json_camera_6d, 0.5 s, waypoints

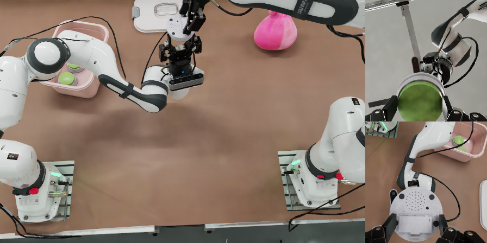R 8 -287 866, -31 38 87, -14 -93 35, 64. L -4 -261 904, 3 -40 -92, 96 -26 14, 66. Camera 1195, -1 -39 -92
{"right": {"position": [0.008, -0.287, 0.866], "rotation": [-0.939, 0.012, -0.345, -0.141, -0.925, 0.352], "gripper": 0.064}, "left": {"position": [-0.004, -0.261, 0.904], "rotation": [0.295, 0.879, -0.375, 0.955, -0.258, 0.145], "gripper": 0.066}}

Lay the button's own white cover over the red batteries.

{"right": {"position": [0.009, -0.292, 0.845], "rotation": [-0.941, 0.014, -0.339, -0.141, -0.925, 0.353], "gripper": 0.064}, "left": {"position": [-0.005, -0.261, 0.905], "rotation": [0.298, 0.880, -0.371, 0.954, -0.261, 0.148], "gripper": 0.027}}
